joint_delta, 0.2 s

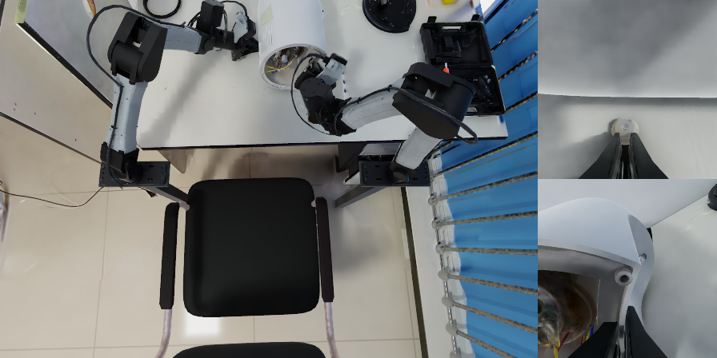R joints 62 100 34 45 58 48, 303 -141 125, 98 2 -19, -7 -87 -49, 7. L joints -28 141 89 13 48 31, 440 21 12, 10 -90 -42, -99 -11 0, 8. Camera -209 -15 879, 22 0 -98, 0 -100 0

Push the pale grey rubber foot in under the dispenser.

R500500500500500500493 L494516513520509493499
